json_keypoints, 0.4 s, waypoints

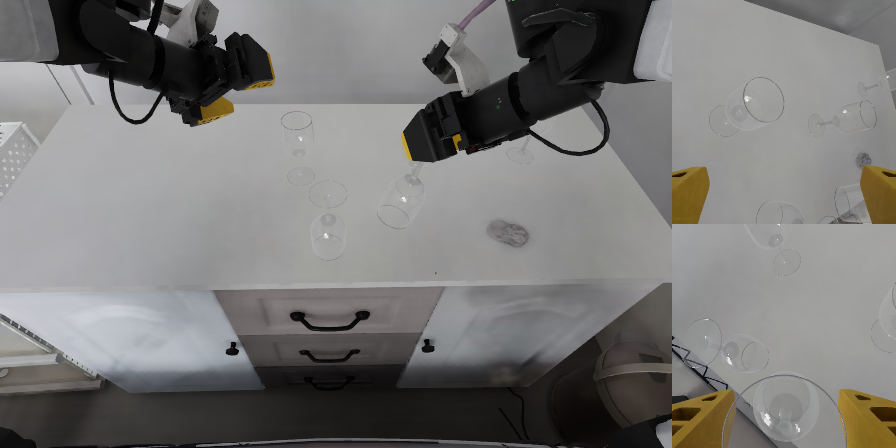R 370 -129 199, 39 54 -74, 56 -78 -27, 52. L 450 110 224, 54 -58 -60, -17 -78 60, 79. Camera -13 -2 505, 63 -2 -77, -2 -100 1
{"right": {"points": [322.7, -194.7, 287.5, 349.7, -101.3, 208.5, 390.5, -157.6, 188.8]}, "left": {"points": [385.0, 179.8, 296.7, 441.5, 71.2, 253.7, 458.7, 148.4, 194.6]}}

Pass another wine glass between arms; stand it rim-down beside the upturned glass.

{"right": {"points": [300.4, -135.3, 241.3, 331.1, -66.8, 141.8, 373.5, -118.5, 141.8]}, "left": {"points": [429.7, 115.3, 275.6, 487.0, 34.4, 192.1, 506.0, 128.1, 171.6]}}
